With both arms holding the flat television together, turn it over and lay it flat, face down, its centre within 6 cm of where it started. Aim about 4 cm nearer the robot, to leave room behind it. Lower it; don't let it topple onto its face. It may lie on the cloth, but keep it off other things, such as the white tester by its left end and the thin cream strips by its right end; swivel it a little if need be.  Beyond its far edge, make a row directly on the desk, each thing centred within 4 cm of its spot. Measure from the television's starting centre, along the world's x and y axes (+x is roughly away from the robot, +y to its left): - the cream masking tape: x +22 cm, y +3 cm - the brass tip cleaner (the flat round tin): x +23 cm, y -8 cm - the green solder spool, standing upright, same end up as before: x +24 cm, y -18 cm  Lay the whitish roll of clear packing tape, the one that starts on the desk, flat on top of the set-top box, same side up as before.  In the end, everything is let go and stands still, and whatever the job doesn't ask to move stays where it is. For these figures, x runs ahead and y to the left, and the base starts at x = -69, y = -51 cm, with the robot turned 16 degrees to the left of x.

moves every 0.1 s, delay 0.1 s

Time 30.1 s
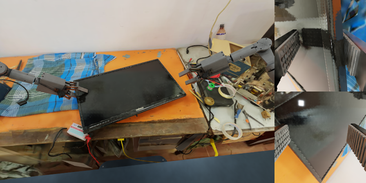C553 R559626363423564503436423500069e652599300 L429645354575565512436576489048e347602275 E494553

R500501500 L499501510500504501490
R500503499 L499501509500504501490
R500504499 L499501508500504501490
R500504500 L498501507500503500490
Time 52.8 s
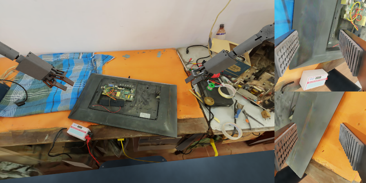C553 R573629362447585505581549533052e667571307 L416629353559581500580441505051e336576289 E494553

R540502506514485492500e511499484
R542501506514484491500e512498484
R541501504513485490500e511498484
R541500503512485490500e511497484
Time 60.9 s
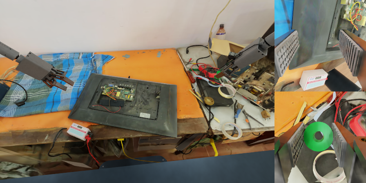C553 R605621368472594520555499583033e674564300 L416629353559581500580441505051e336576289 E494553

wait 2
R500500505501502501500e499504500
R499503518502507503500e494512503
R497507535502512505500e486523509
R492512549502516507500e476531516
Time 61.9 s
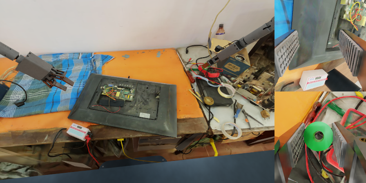C553 R594635404471590533585508552033e648584316 L416629353559581500580441505051e336576289 E494553

R430534544495511503500e425523540
R418530534495508500500e420513538
R411524523496504498500e418504533
R415517514498501495500e423497526
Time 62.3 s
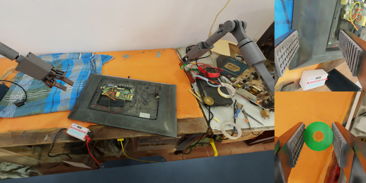C553 R566647417475592531590510542033e622590328 L415629352559581500581441505051e336576289 E494553

R421510507499499493500e429491520
R434504502500498493500e440488514
R451498500501497495500e457489508
R470498499501498497500e475494504
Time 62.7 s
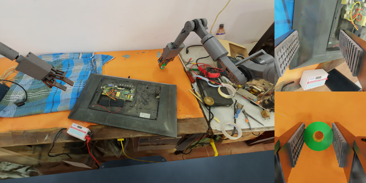C553 R538650419484594530590501544033e597587335 L415629352559581500581441506051e336576289 E494553

R488499500e490497501
R497499500
hold
hold
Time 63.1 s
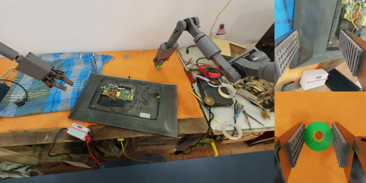C553 R536649419485594531590500544033e593586336 L416629352559581500581441505051e336576289 E494553

hold
R500503500
R500507500
R500509499
R500509499
R500507499
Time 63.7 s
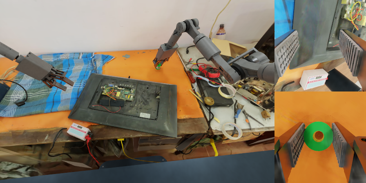C553 R536652419485594531590500543033e592586336 L416629352559581500581441505051e336576289 E494553

R500506499
R500504500
R500502500
R500501500500499500522
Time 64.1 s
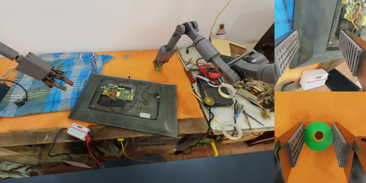C553 R536654419485594531590500543035e592587335 L416629352559581500581441505051e336576289 E494553

R500500500500499500522
R500500500500500500517
hold
hold
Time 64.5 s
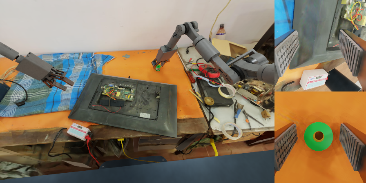C553 R536654419485594531590500544053e592587335 L416629352559581500581441505051e336576289 E494553

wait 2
R501498500
R501496500
R500491500
R500487500
R500485501
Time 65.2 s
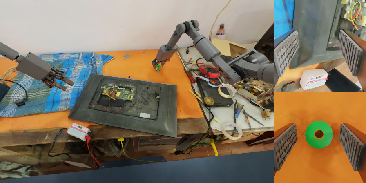C553 R536651419485594531590500544053e593586336 L416629352559581500581441505051e336576289 E494553

R500488500
R500488500
R500486501
R500486501
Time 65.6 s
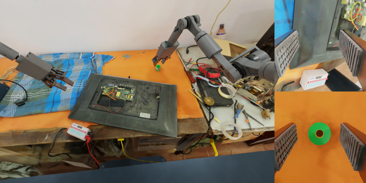C553 R536646418485594531590500544053e593584337 L416629352559581500581441505051e336576289 E494553

R500486500
R500489500
R500495501
hold
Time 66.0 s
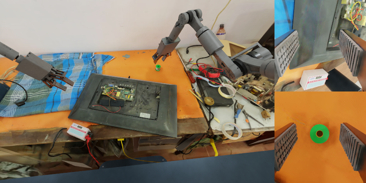C553 R536641419485594531590500544053e593583338 L416629352559581500581441505051e336576289 E494553

hold
hold
R504500499500500501500e505502499
R515499495499499503500e518508496
R530498490499498505500e534514491
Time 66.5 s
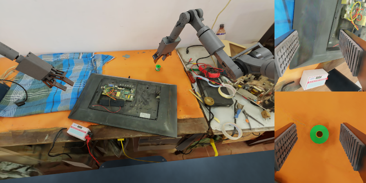C553 R538641418482594530589503545053e599584337 L415629352559581500581441505051e336576289 E494553

R544495485499497506500e548517486
R555492479500495505500e557517480
R561488471502493504500e564516474
R562487463503491501500e565512469
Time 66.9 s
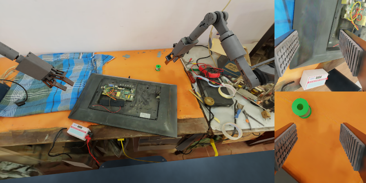C553 R559636408471591529585510552053e619590329 L416629353559581500581441505051e336576289 E494553

R561486457504488498500e563505468
R552488455503487496500e555500469
R542491456502488494500e545496473
R530493464502490495500e534494479
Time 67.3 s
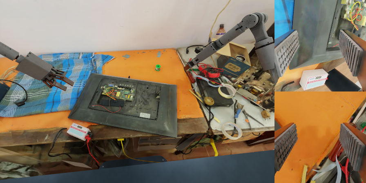C553 R580630389470592527573503568053e641592318 L416629353559581500581441505051e336576289 E494553

R518497478501494497500e521496486
R508500492e507498495
R502500498
hold
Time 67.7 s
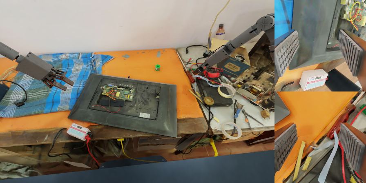C553 R585630384471592527570501572053e648591313 L416629353559581500580441505051e336576289 E494553

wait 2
R504501498e502501498
R514504491499497500500e507504490
R528508482497495501500e514507479
R541510474497494502500e520509469
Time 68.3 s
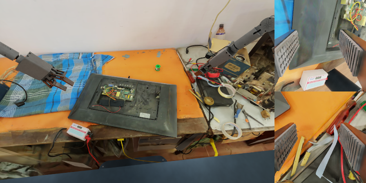C553 R590631380470592524566502575053e652592308 L415629352559581500580441505051e336576289 E494553

R551509467498492502500e524509460
R556505463499491502500e526506456
R559501459500491502500e527503452
R555497459502490501500e525499453
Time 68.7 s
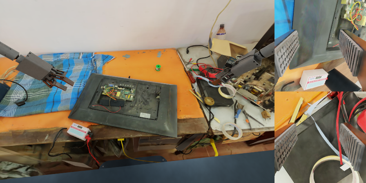C553 R616632362463591518552504585053e663594289 L416629353559581500580441505051e336576289 E494553

R550493461503490500500e522495456
R544490465503492499500e519493461
R533491473503494499500e514493470
R520495483502497500500e508496481
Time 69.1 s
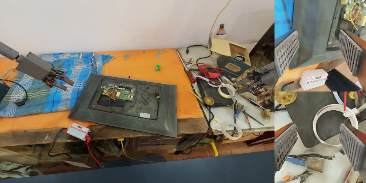C553 R631629350462591518542500591053e669593276 L416629353559581500580441505051e336576289 E494553

R507498493e502499493
R502500499
hold
hold
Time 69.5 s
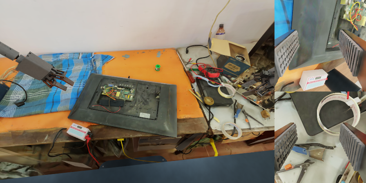C553 R634628348462591518541499591053e670593273 L416629353559581500580441505051e336576289 E494553

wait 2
R496503501500500499495
R492507503500500499495
R490509504500499500494
R490509504500500501494
R490509504500500500495
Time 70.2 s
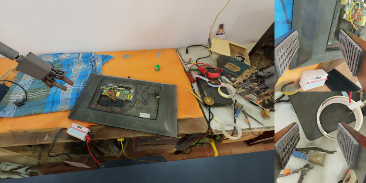C553 R629632350462591518541499591043e669594274 L416629353559581500580441505051e336576289 E494553

R491509503500500500494e499501500
R490509504500500500494e499501500
R491510503500500500495
R494506502500500500494
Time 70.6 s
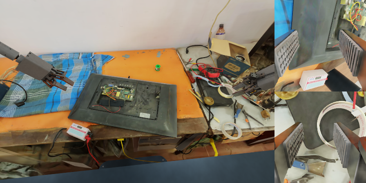C553 R626636352462591518541499591035e668595274 L416629353559581500580441505051e336576289 E494553

R495507501500500500494
R494510503500500500495
R494511503500500500494
R495512502
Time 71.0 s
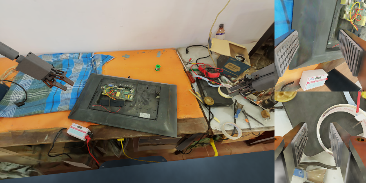C553 R624640353462591518541499591026e666597274 L416629353559581500580441505051e336576289 E494553

R497513501
R498512500
R498511500
R498511500
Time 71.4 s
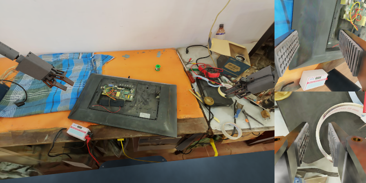C553 R623645353462591518541498591024e665599273 L416629353559581500580441505051e336576289 E494553

R499507500
R500504500
R500502500499500500495
R500500499499500500495
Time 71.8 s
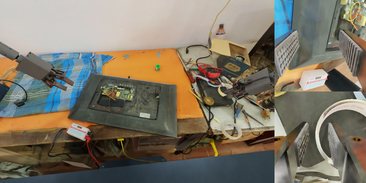C553 R622647353462591518541499591023e664600272 L416629353559581500580441505051e336576289 E494553

R500499500500500500494
R500500500500500500494
R500500500500500500495
R500500500500500500494
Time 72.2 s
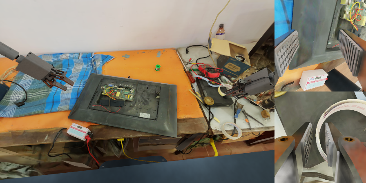C553 R622647353462591518541499591012e664600272 L416629353559581500580441505051e336576289 E494553

R500500500500500500495
R500500500500500500495
R500500500500500500495
R500500500500500500495
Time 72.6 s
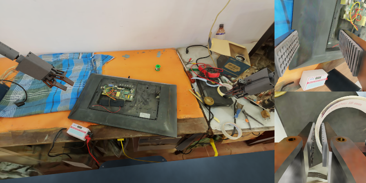C553 R622647353462591518541499591007e664600272 L416629353559581500580441505051e336576289 E494553

R500500500500500500495
R500499495500500500507
R500499490
R500500492
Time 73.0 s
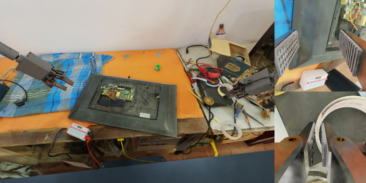C553 R623647351462591518540499591007e664600271 L416629353559581500580441505051e336576289 E494553

R500499492
R500497492
R500497492
R501498495
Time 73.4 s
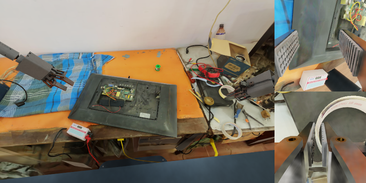C553 R623646348462591518540499591007e665600268 L416629353559581500580441505051e336576289 E494553

R501495496
R500491496
R500489498
R500487500
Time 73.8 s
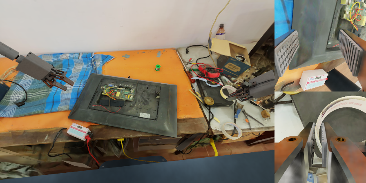C553 R623643346462591518541499591007e666599268 L416629353559581500580441505051e336576289 E494553

R500486501
R500491501
R500496500
R500499500
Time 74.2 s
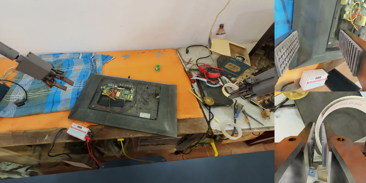C553 R623639346462591518541499591007e667598270 L416629353559581500580441505051e336576289 E494553

hold
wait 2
R496498502e499501503
R486492508500501501500e497501514
R474482516500501502500e493500527
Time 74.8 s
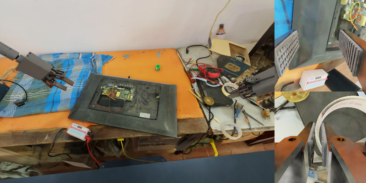C553 R619636349461590518542500591007e665598276 L416629353559581500580441505051e336576289 E494553

R464473521500501502500e490498540
R458466524500502502500e487494548
R456461525501503502500e485490552
R458458523501503501500e483486553
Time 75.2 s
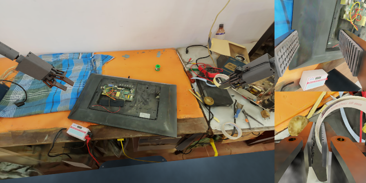C553 R603624357459589519546502589007e661595291 L416629353559581500580441505051e336576289 E494553

R462457519502503500500e482482552
R467458516503504499500e483480546
R474464512502504499500e486480538
R481471510502502499500e489483528
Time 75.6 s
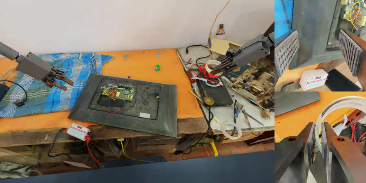C553 R589607363461589522551501586007e655589309 L416629353559581500580441505051e336576289 E494553

R490483505502501499500e494489516
R496493502e498497505
hold
hold
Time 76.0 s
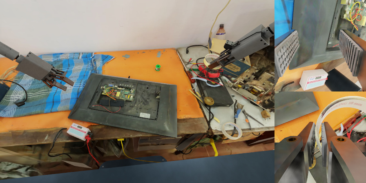C553 R586603364462589524552499585007e652586315 L416629353559581500580441505051e336576289 E494553

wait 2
R497500504500501502500e497502501
R489500515499504505500e491506503
R478501529499508509500e481511508
R468503542498511513500e472515511
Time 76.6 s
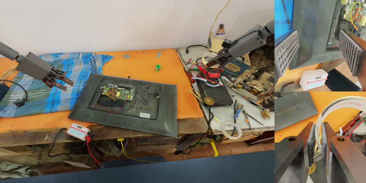C553 R582603371458587527558503582007e647588317 L416629353559581500580441505051e336576289 E494553

R459508552496513515500e462517514
R450514559495514514500e452517517
R443522558494514512500e445515518
R435532556493513510500e438513517
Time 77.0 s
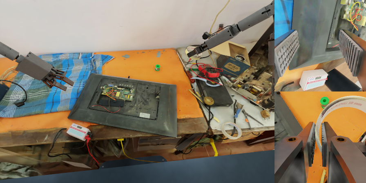C553 R563610397447579532572521566007e628594323 L416629353559581500581441505051e336576289 E494553

R425540548493511507500e432509516
R416545536494508502500e428503514
R411549523495504497500e426497512
R408548510497501493500e425492508
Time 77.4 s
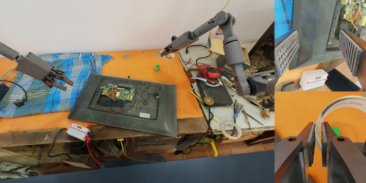C553 R530630415450580533580528553007e600596328 L416629352559581500581441505051e336576289 E494553

R410541500500498491500e429487503
R415535490503495490500e434485499
R423526485505493489500e441484495
R435519483506492489500e449483494
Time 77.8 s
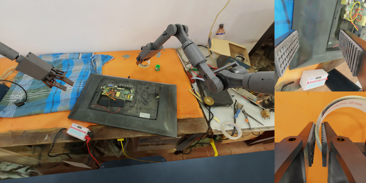C553 R491647412462586534579511560007e571591328 L416629352559581500581441505051e336576289 E494553

R448513483507492491500e460486492
R462507488506494494500e472490493
R478504492503497496500e483493496
R491501496e493497498
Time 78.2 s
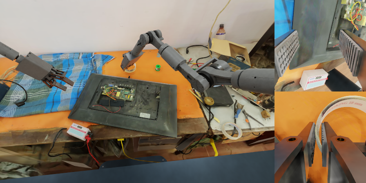C553 R478650408467587538575500566007e559587326 L416629352559581500581441505051e336576289 E494553

R498499499
hold
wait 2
R500504500
R499507500
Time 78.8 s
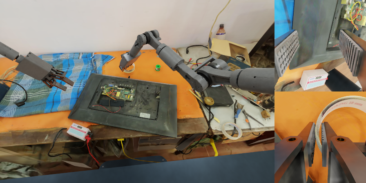C553 R478651408467586538576500565007e558586326 L416629352559581500581441505051e336576289 E494553

R499509500500499501500
R499510500e506500503
R500509499e506498504
R502506500
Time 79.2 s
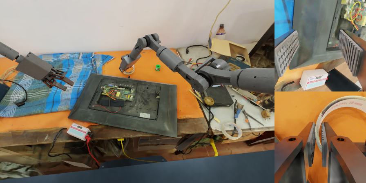C553 R477655408466586538575500566007e559586326 L416629352559581500581441505051e336576289 E494553

R500503500
hold
R500501500500500500516
R500500500500500500516
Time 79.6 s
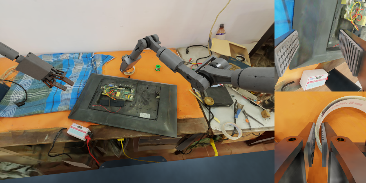C553 R478655408466586538575500566009e560586327 L416629352559581500581441505051e336576289 E494553

R500500500500500500513e503497503
hold
hold
hold
